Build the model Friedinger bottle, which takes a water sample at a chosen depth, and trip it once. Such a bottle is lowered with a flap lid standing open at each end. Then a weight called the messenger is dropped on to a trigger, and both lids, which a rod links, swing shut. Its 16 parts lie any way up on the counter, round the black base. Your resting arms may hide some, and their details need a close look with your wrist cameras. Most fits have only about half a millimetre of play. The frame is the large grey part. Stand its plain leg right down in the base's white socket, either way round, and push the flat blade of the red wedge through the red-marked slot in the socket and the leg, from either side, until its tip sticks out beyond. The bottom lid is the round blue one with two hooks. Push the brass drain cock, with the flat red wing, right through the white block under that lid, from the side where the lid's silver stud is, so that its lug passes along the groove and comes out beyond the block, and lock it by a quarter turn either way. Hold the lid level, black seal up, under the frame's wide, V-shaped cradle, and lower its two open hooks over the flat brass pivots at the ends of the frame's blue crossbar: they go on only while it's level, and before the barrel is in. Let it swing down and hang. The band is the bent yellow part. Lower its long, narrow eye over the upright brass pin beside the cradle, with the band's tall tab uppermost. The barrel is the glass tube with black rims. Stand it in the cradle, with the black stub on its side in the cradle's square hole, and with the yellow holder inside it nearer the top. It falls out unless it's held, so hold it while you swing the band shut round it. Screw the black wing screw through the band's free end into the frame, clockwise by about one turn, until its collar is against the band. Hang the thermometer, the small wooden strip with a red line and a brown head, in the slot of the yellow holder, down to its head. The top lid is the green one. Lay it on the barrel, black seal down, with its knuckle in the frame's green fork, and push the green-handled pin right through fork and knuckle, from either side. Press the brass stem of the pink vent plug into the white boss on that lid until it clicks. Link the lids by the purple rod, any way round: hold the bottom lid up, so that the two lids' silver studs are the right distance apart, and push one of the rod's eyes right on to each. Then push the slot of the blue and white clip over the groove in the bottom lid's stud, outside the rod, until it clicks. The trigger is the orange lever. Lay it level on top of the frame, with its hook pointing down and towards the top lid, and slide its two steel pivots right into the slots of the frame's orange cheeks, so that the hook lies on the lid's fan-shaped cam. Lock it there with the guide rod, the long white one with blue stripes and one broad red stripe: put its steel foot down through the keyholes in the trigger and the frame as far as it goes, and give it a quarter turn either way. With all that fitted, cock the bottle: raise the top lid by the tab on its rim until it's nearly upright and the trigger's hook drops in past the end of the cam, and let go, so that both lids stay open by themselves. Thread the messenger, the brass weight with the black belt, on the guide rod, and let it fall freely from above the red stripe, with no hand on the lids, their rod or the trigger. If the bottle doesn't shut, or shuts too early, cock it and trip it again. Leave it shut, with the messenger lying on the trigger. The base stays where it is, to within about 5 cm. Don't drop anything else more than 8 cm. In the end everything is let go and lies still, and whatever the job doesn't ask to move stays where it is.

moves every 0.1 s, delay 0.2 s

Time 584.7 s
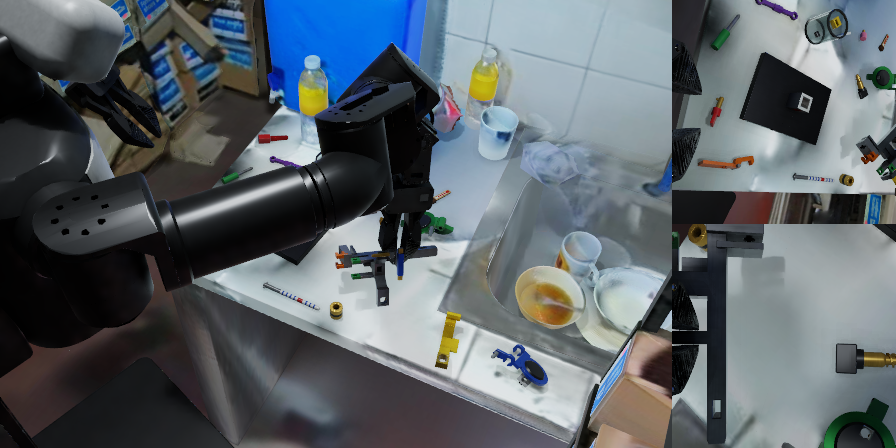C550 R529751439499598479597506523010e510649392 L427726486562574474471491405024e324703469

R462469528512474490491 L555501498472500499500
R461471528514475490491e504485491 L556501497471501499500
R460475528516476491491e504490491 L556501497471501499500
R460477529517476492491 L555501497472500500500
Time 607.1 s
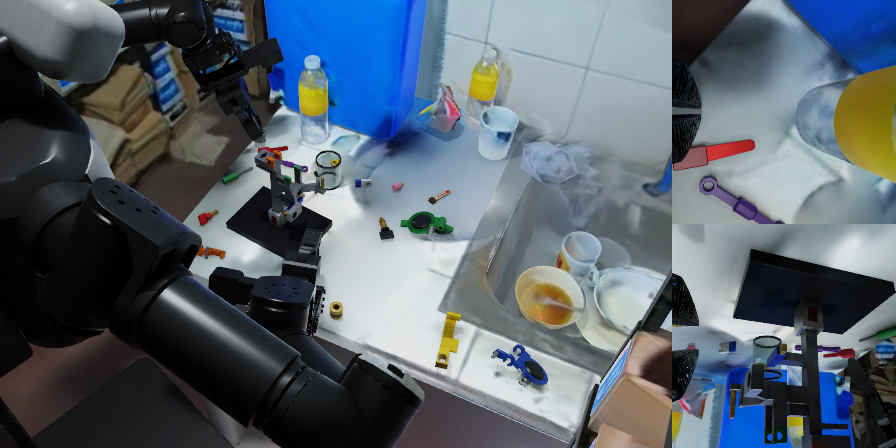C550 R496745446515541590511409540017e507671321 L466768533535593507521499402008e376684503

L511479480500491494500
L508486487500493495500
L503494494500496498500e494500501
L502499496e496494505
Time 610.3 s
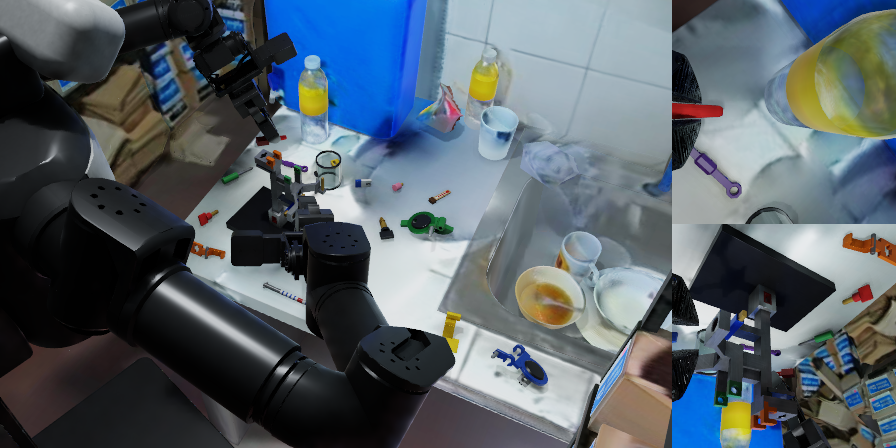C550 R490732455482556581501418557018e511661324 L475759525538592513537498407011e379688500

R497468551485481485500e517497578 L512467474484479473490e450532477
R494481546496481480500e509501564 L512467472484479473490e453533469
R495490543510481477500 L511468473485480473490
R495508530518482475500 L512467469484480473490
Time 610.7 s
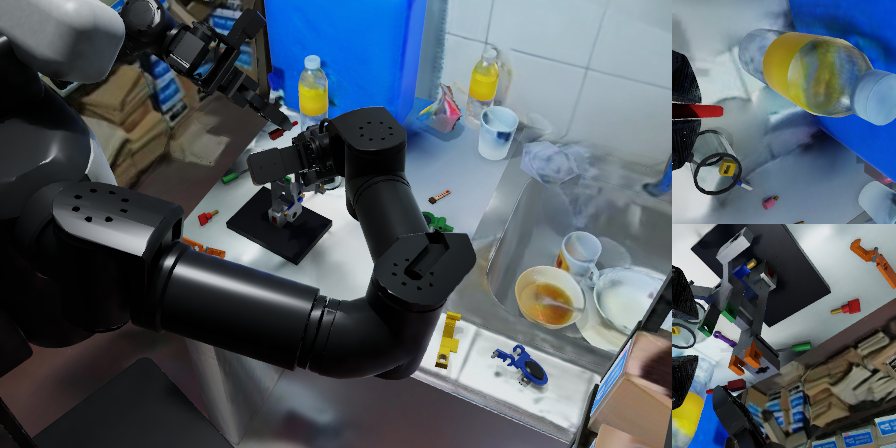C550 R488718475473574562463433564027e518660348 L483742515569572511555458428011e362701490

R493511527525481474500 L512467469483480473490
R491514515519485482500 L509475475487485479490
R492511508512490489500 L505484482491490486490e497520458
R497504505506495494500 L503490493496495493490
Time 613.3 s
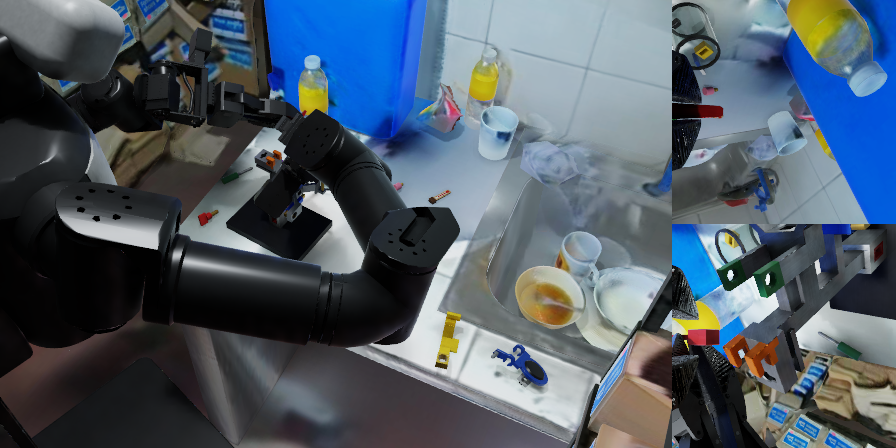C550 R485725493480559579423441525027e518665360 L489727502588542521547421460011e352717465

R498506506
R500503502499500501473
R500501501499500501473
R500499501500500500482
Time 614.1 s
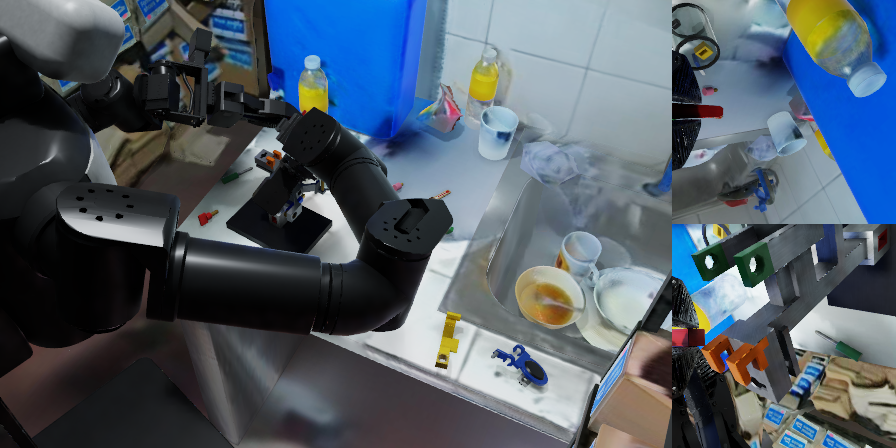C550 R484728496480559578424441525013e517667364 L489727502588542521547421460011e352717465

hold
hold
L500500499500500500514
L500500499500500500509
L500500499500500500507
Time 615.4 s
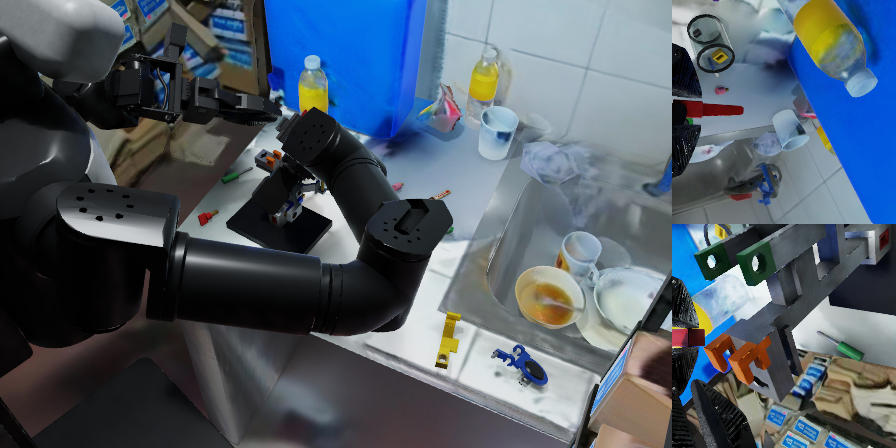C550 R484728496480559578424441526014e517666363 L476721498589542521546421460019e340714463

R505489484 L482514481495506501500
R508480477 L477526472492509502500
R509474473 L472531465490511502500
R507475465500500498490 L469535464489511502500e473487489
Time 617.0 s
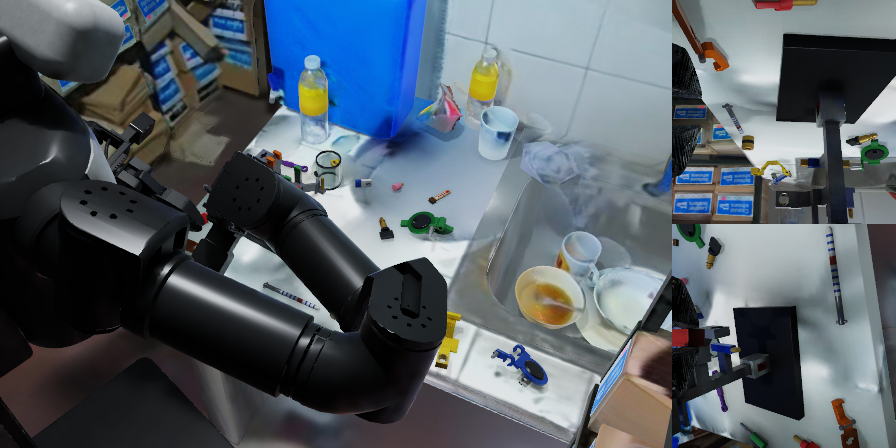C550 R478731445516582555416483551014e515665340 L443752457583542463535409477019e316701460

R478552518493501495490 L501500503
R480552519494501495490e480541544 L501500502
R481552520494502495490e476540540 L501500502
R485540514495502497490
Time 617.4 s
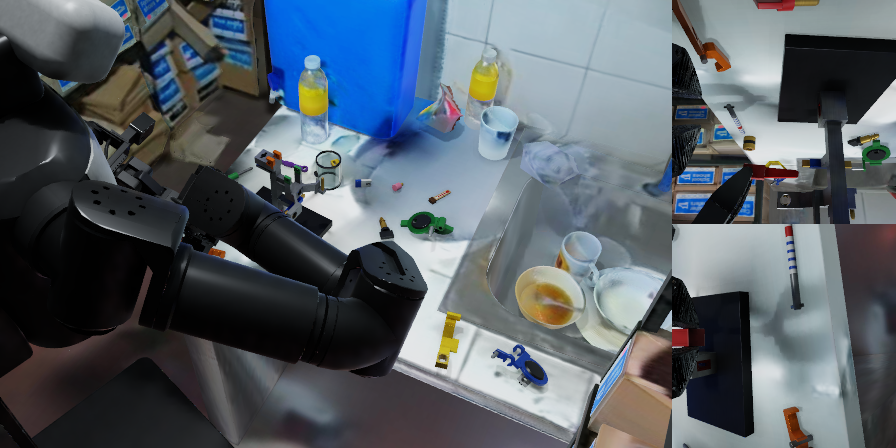C550 R471751452525585546416495555014e512680359 L444752457583542463535409477019e317702459

R489526510497501498490
R496513505
R498505501
R500501500
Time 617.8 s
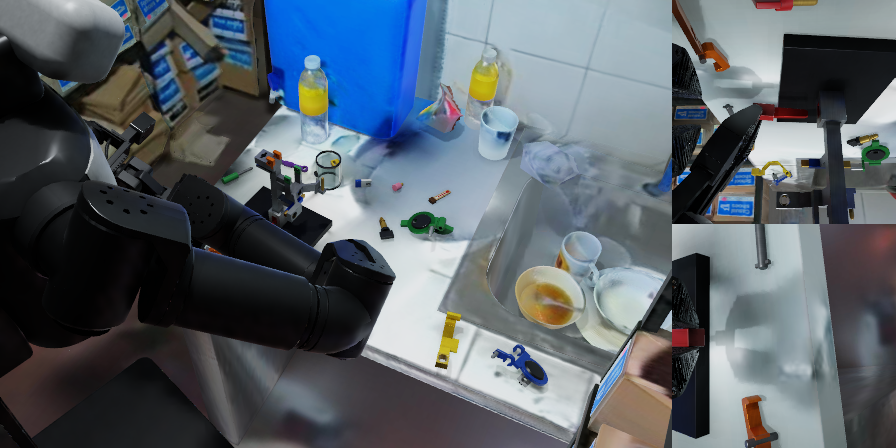C550 R466763457529586541418501557014e506689369 L444752457583542463535409477019e317702459

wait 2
R499499504
R499497508500501502490
R501496508
R503497508
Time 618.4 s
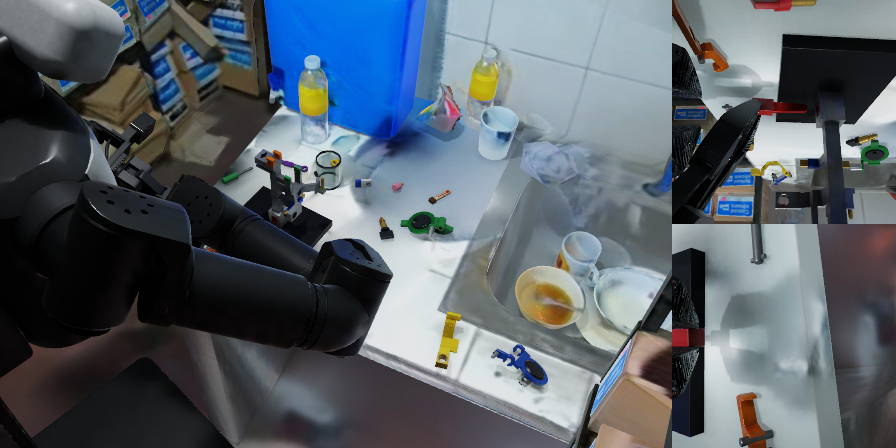C550 R466763457529587540418501557014e506689370 L444752457583542463535409477019e317702459

R502499505
R502498505
R503498506
R503498507
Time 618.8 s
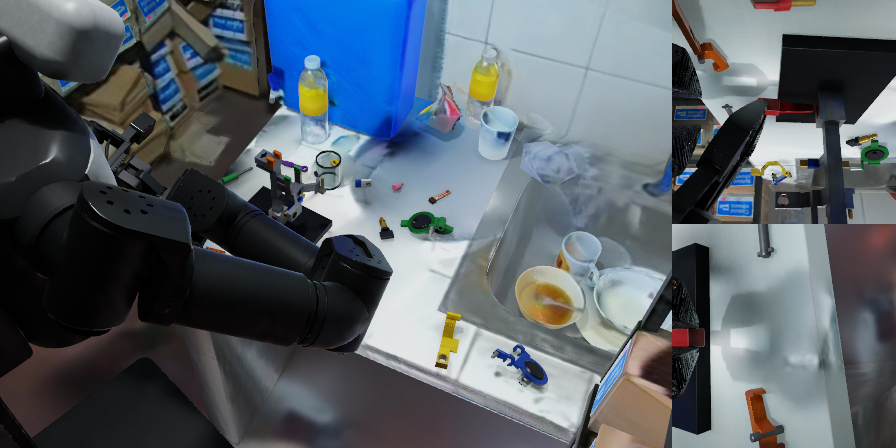C550 R467763459528587540418500557014e506689371 L444752457583542463535409477019e317702459

R504498507
R504498508
R504498507
R504498506
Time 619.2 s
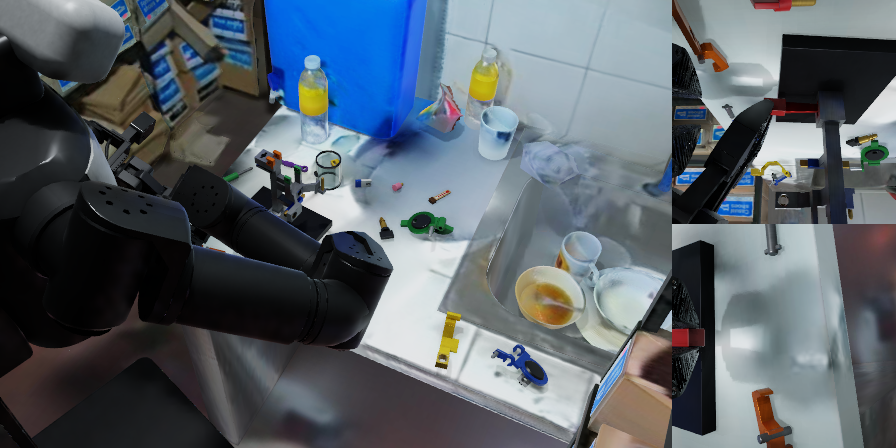C550 R467763461527587540418500557014e506688372 L444752457583542463535409477019e317702459

R503498504
R502498503
R501498502
R501498502
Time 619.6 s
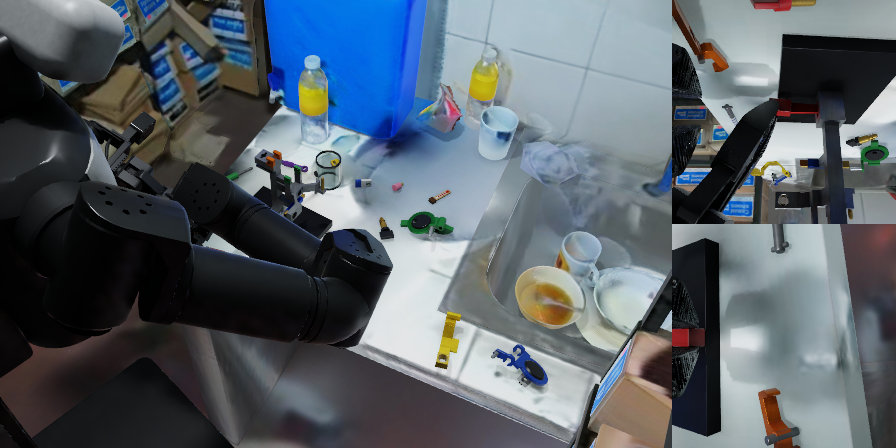C550 R468763462528587541418499557014e506688372 L444752457583542463535409477019e317702459

R501498502
R501498502
R501498502
R501499501
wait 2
R502500502
R503500504499500500490
R505499507
R506499508
R506499508499500499490
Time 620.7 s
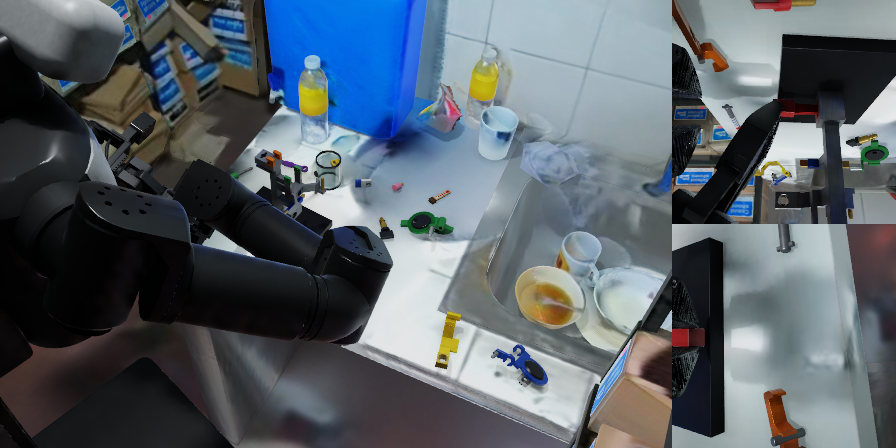C550 R469762463528587540418500557014e506687373 L444752457583542463535409477019e317702459

R505500508
R505499507
R503500504
R502500503
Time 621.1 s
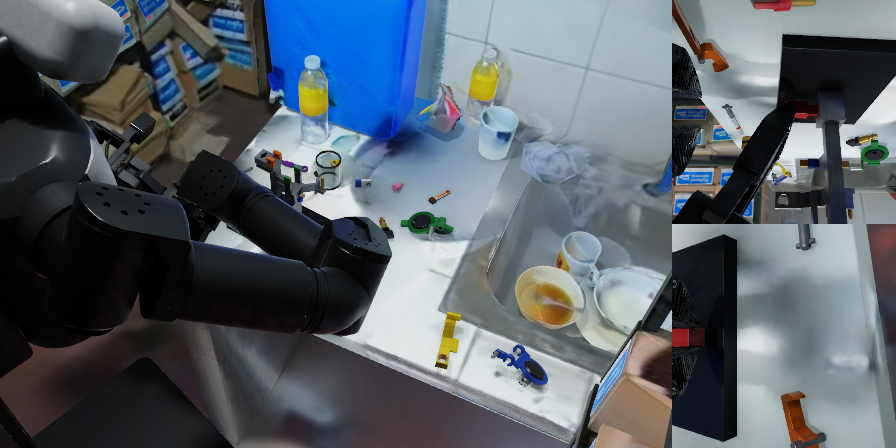C550 R471762466528588539418501557014e506686376 L444752457583542463535409477019e317702459

R502500503
R502499503499499500490
R502499503
R502499504
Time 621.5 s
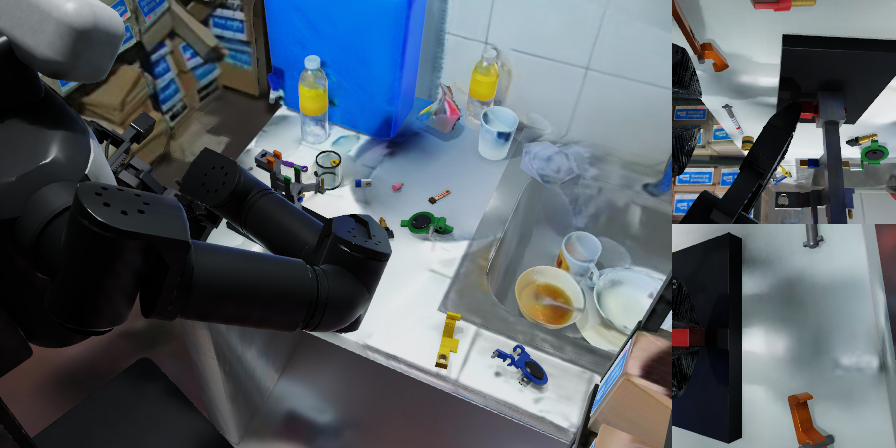C550 R472762467528588538418502557014e506686376 L444752457583542463535409477019e317702459

R502500503
R501499502
hold
hold
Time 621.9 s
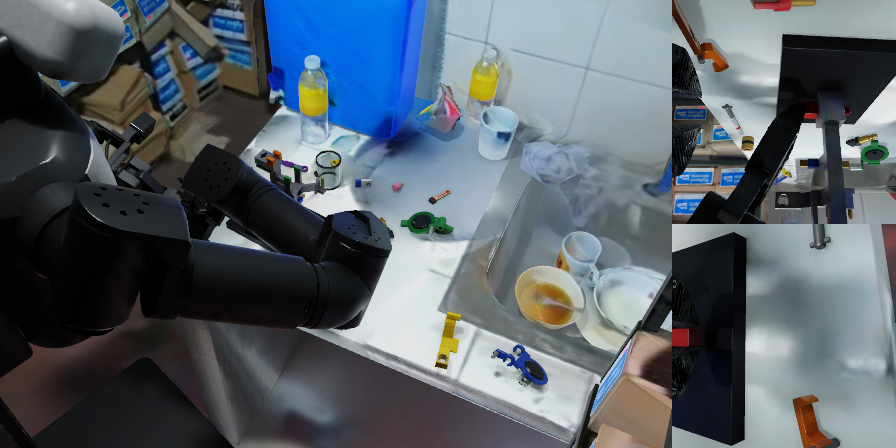C550 R472762468528588538418502557014e506685377 L444752457583542463535409477019e317702459

hold
R500499501500500500514
R500499501500500500512
R500499500500500500510
hold
R497493495
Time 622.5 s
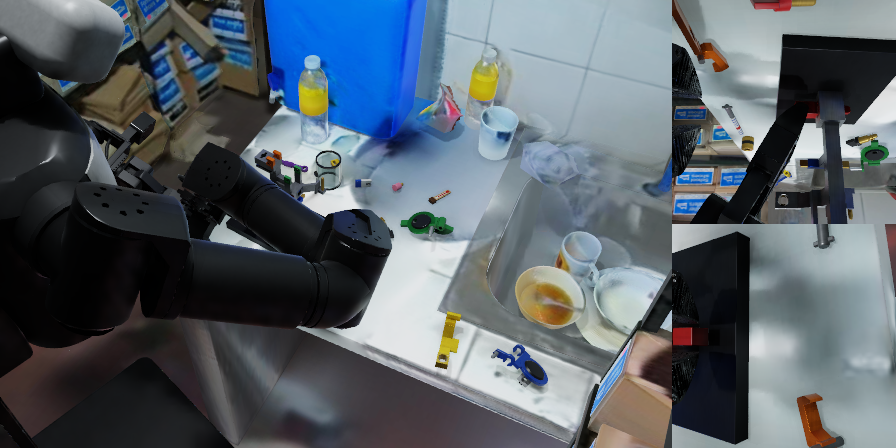C550 R473762468528588538418502557022e506685377 L444752457583542463535409477019e317702459

R494485491
R493477487501501503500
R493474483501503506500
R500479477502508518500
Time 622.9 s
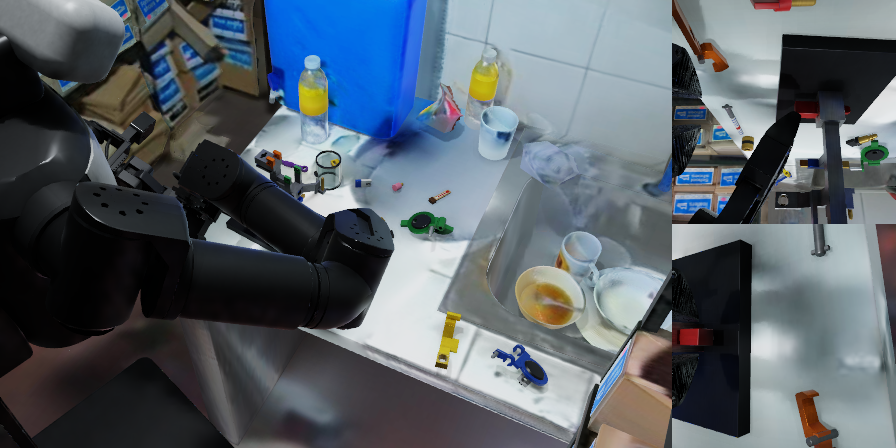C550 R471758466528588538418501557024e507684375 L444752457583542463535409477019e317702459

R505485473503513530500
R514488469503516534500
R512488469504516534500
R516489468503517534500
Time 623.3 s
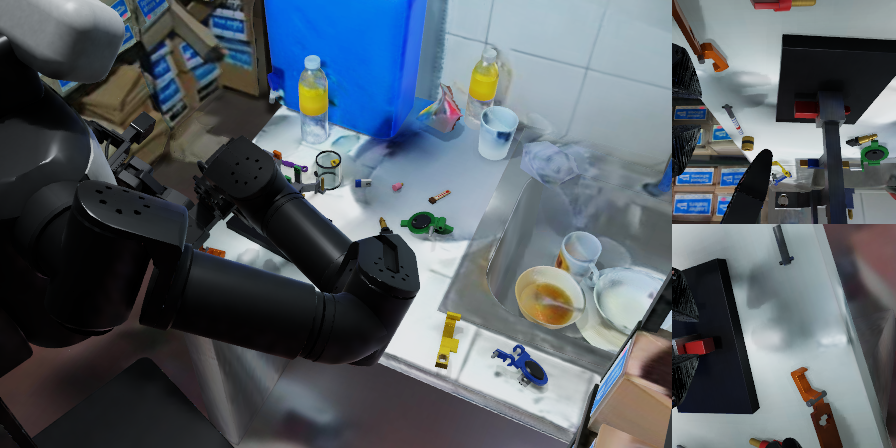C550 R470749455498592540434469568024e512678354 L444752457583542463535409477019e317702459

R516490468502518534500
R526492467500524531500
R529495465498527531500
R535497463494531530500
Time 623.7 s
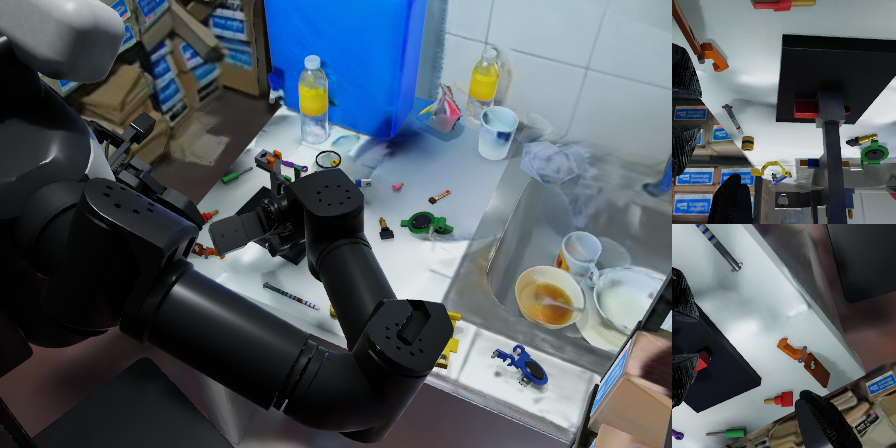C550 R476743443466580550478442578024e511669329 L444752457583542463535409477019e317702459

R542499462491535529500
R545499463489536526500
R547502462486536525500
R547503466483534524500
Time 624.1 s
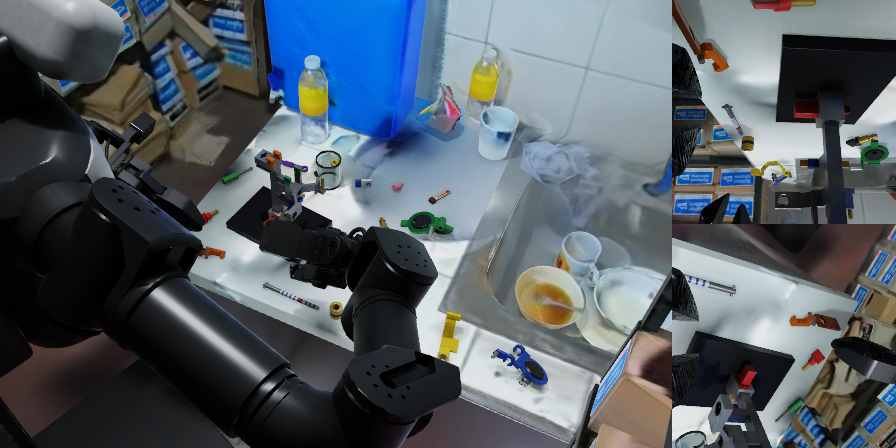C550 R492740429461569562542453578024e506658314 L444752457583542463535409477019e317702459

R549505467481533522500
R550502472480532520500
R552502474479530518500
R553501479480530514500
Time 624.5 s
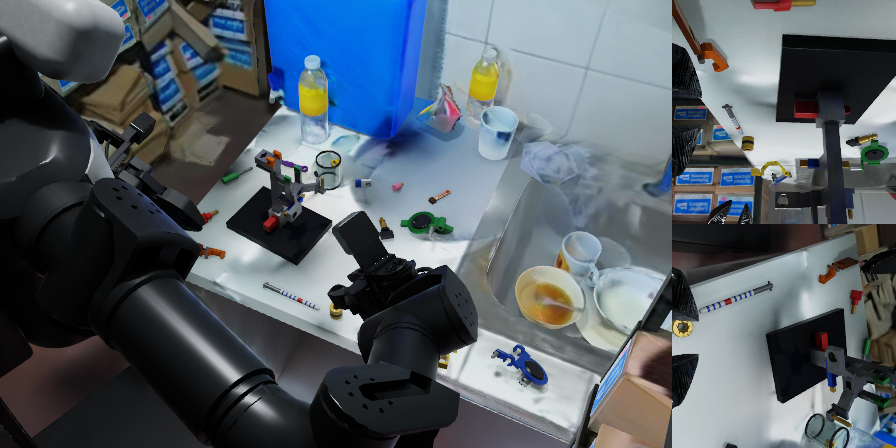C550 R512742415468573560586495552024e503652308 L444752457583542463535409477019e317702459

R553502483480530510500
R554503486479530505500
R556504489479530501500
R555503492478529499500e520530542
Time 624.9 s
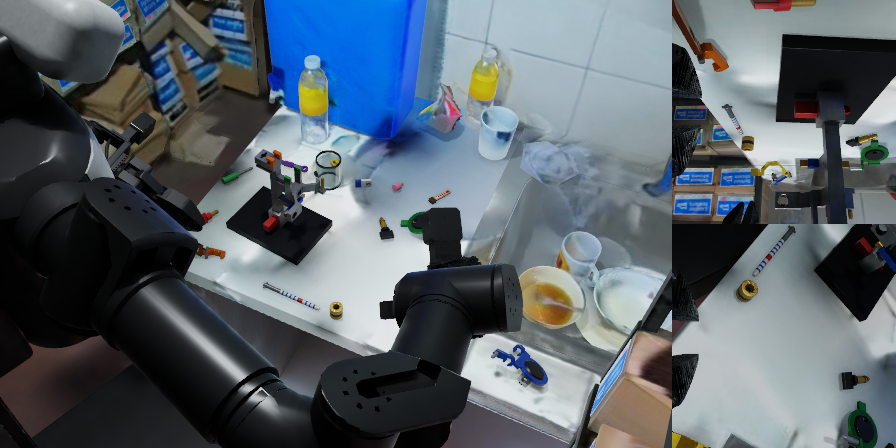C550 R534745404479587546598521505024e506654314 L444752457583542463535409477019e317702459

R555504492477528498500e521533556
R553507494478530498500
R554508492478530498500
R540504497484522498500
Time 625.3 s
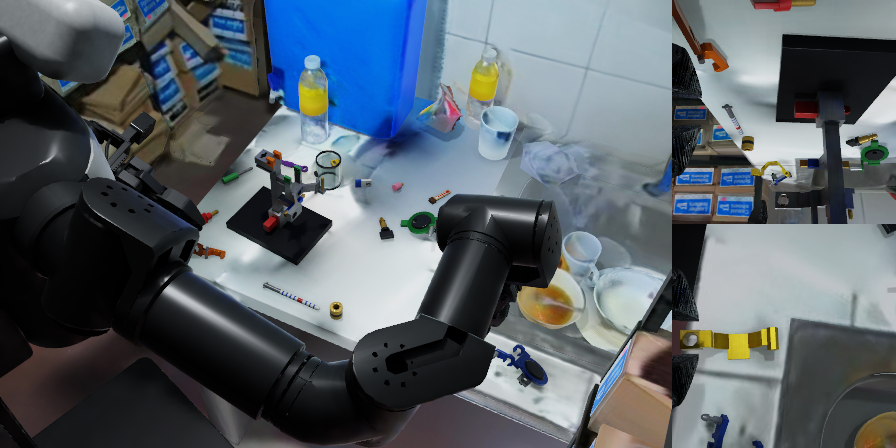C550 R557748397496599517590511457024e514661334 L444752457583542463535409477019e317702459

R532500491486515498500
R516499493493507499500
R505500496498502499500
R501501496
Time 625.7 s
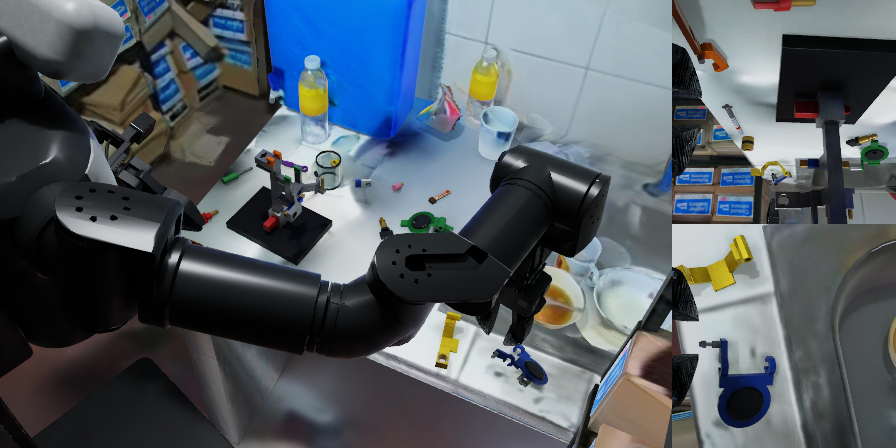C550 R569749397499600500578501437024e519659354 L444752457583542463535409477019e317702459

R500502497
R499502497
R499502497
R499502497
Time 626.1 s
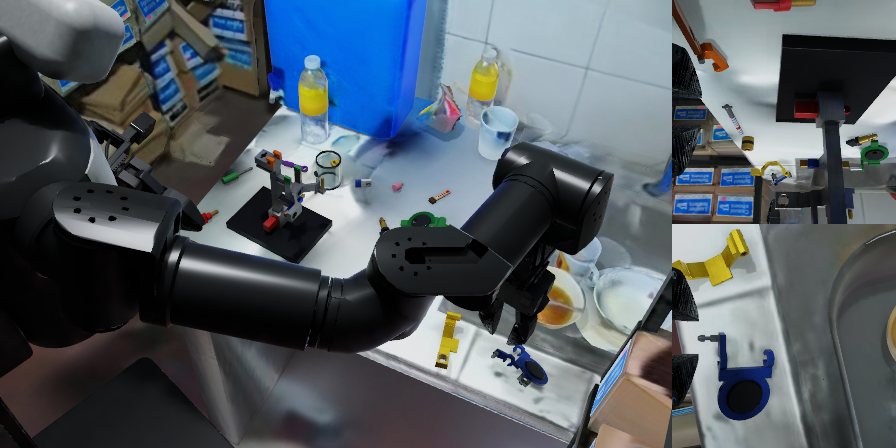C550 R569749396500600500577500436024e519658355 L444752457583542463535409477019e317702459

R499502497
R499502497
R499502497
R499502497
R500501498
hold
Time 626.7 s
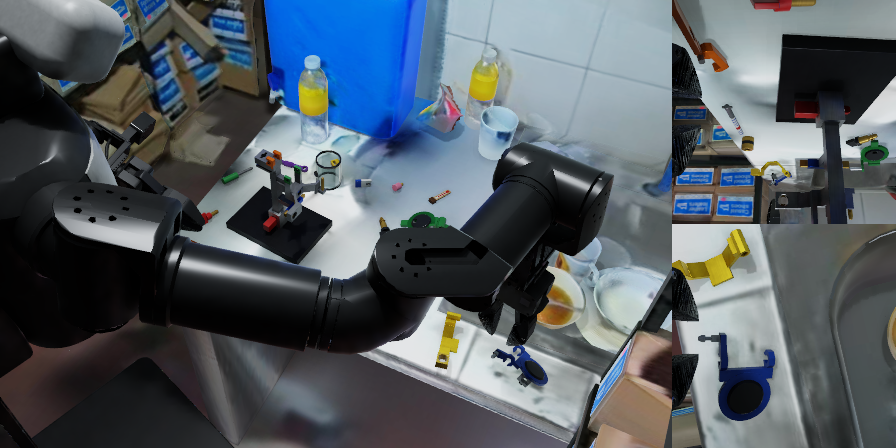C550 R569749396500600500577500436024e519659355 L444752457583542463535409477019e317702459

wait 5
R499515499
R497529498
R495531495
R496524498
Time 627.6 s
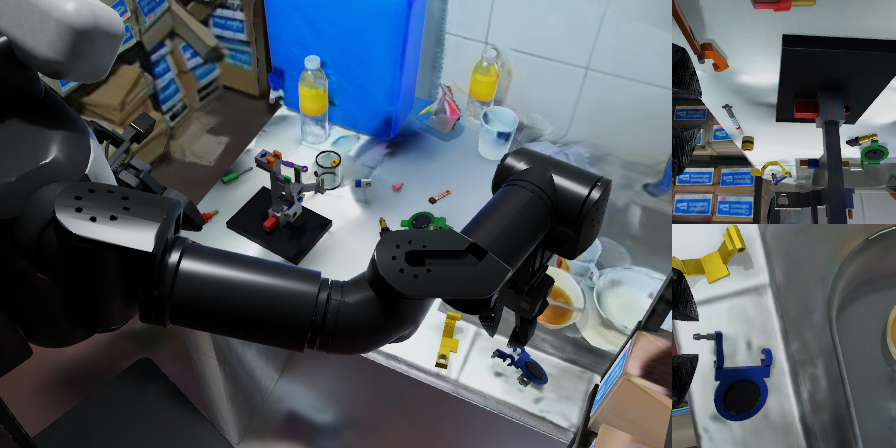C550 R569754395500600500577500436024e519660355 L444752457583542463535409477019e317702459

R498515500
R498510499
R499505500500500500476e501494503
R498503500500500501476e502492502
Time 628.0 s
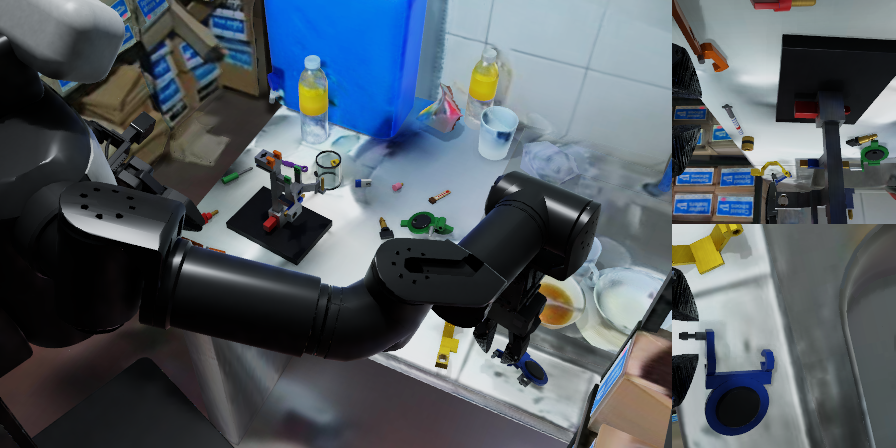C550 R569761395500600500577500436024e518663355 L444752457583542463535409477019e317702459

R503500496499500500483
R502500499499500499494
R500500501500500500494
R499500502501500500494
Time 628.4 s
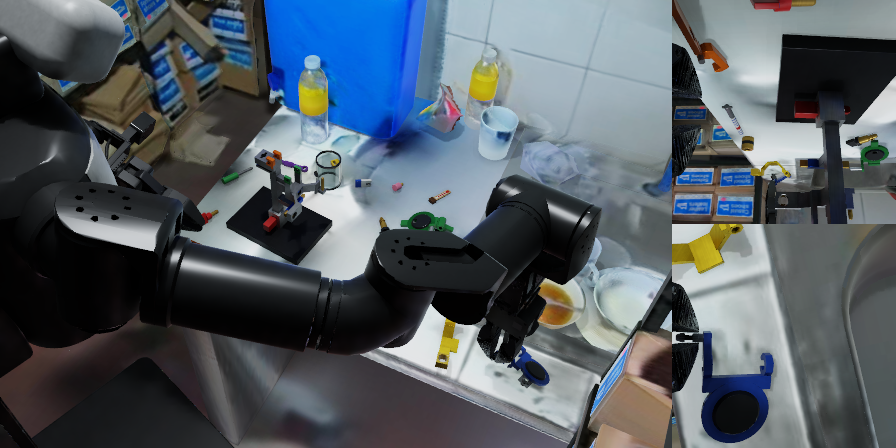C550 R569762394500600500577500436007e519662356 L444752457583542463535409477019e317702459

hold
hold
hold
hold
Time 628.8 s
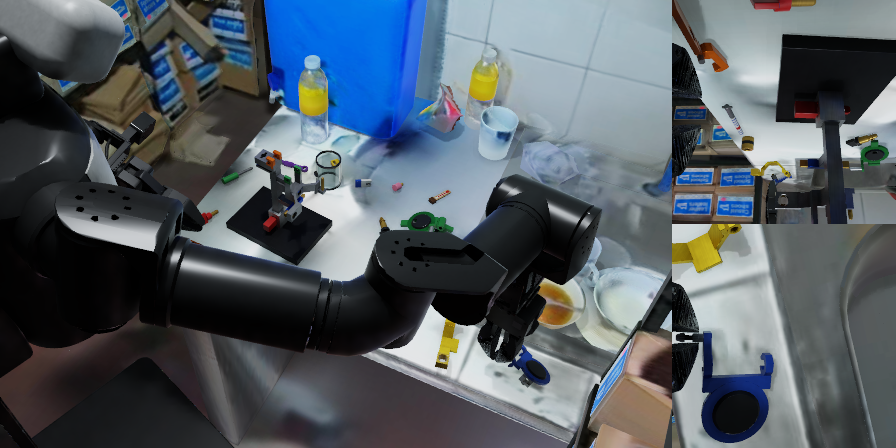C550 R569762395500600500577500436007e519661355 L444752457583542463535409477019e316702459

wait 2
R499492500 L495503507506498505500
R499485500 L491506513513496511500
R502475502 L487506519519495516500
R502469503 L484506523522494520500
R503474503 L483505525524494520500
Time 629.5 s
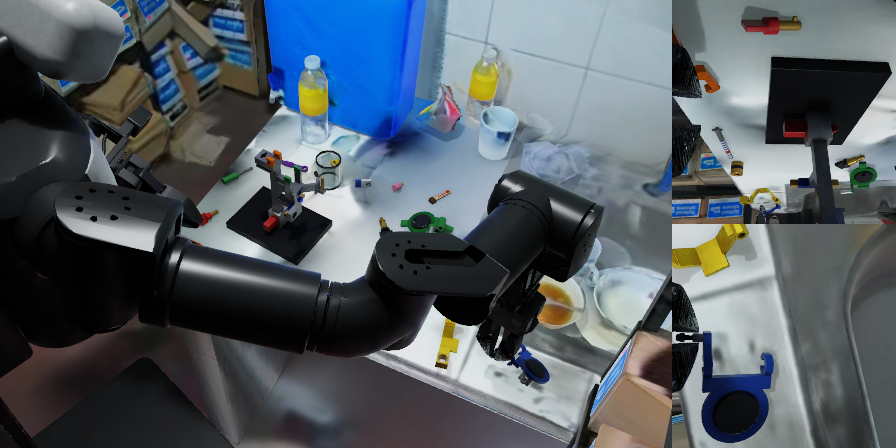C550 R568757394499600500577500436007e519660354 L440755463577560476551421465019e315700458

R502482502e502485500 L484504523524494520500
R501491501e502487502 L490503513516496515500
R503496497 L497499506510498508500
R501499498 L499500504505499504500
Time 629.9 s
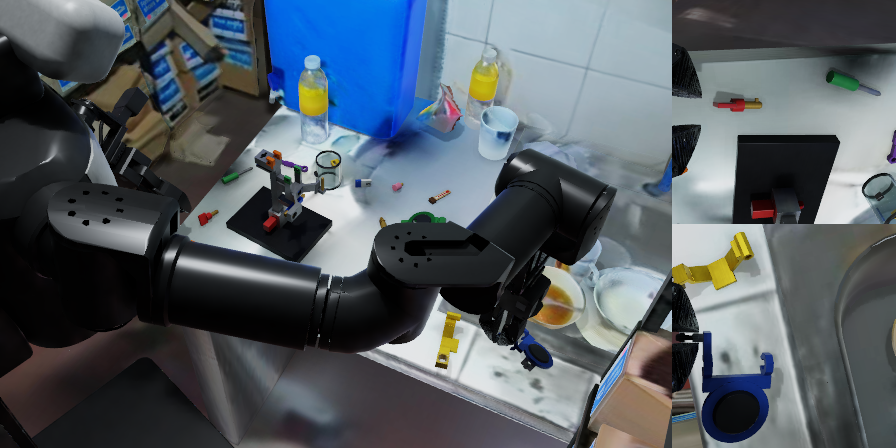C550 R568749395500600501577501436007e519656353 L433758474557582506573453450019e315700458

L501499498
hold
hold
hold
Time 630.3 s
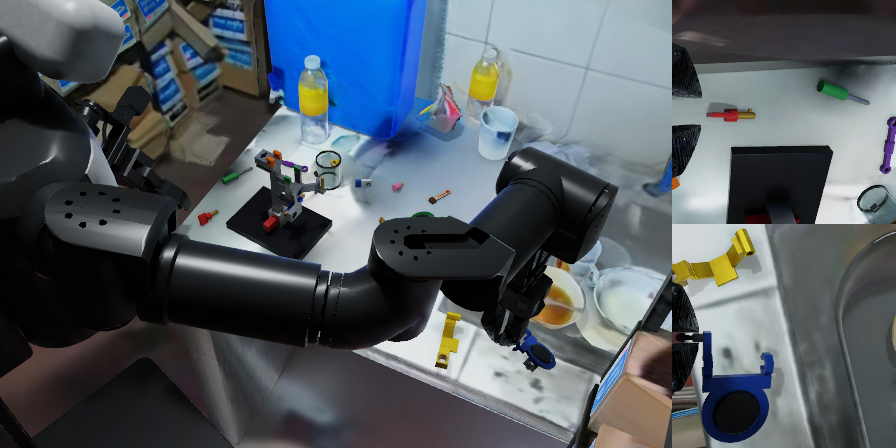C550 R568749395500600500577500436007e520654353 L433758475554584510575458449019e317703459

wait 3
L509512500
L518524501499501500500
L518524501
L513519502
L508512501
L505507500
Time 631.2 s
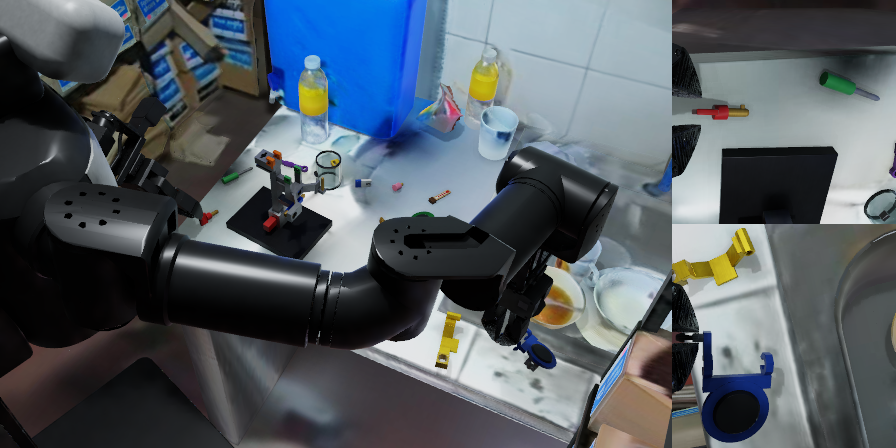C550 R568749395500600500577500436007e520654353 L438766475554584509575458448019e321706459

L503503501500500500481
L501501501500500500481
L501500500500501500489
hold
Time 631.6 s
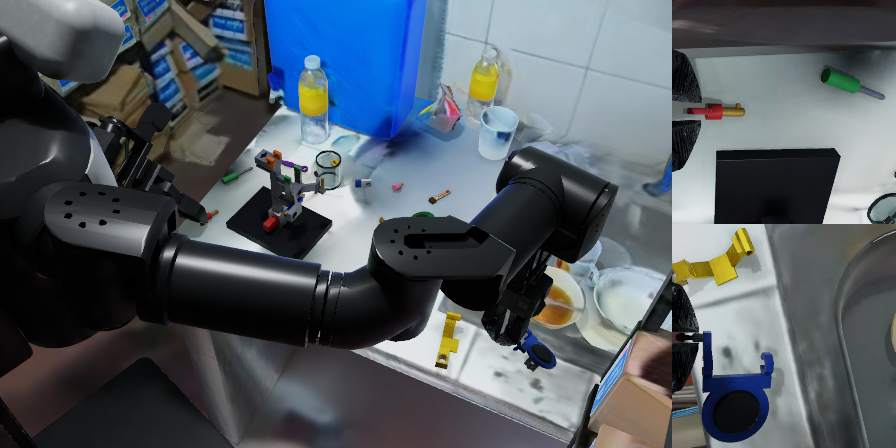C550 R568749395500600500577500436007e520654353 L440769475554584509575458449004e324707459

hold
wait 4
R499487508505500496494 L500491501
R498475516510499492494 L499481501
R496462525517500489494 L500469504
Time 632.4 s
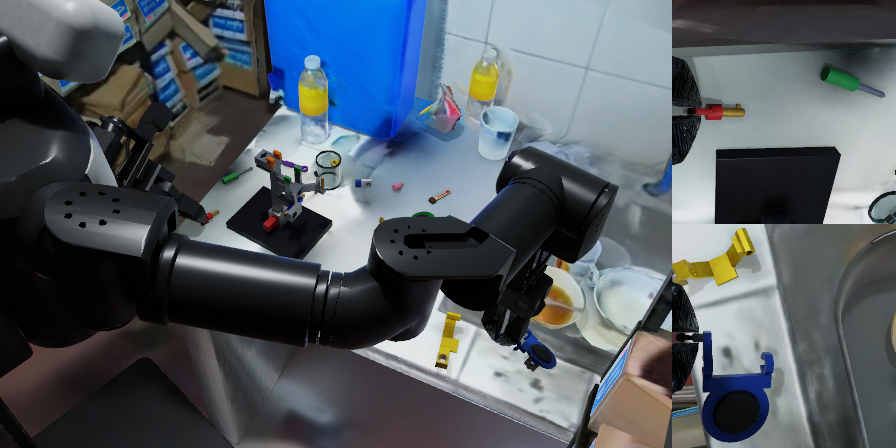C550 R568747396502600502577500436007e519654348 L440768475553584508574458448004e324707460

R492456530520500487494 L500463505502499499497
R487458533519503488494 L493466525515498495497
R481463536516505490494 L485471544527497491497
R474471539514507494494 L477476546530496491497
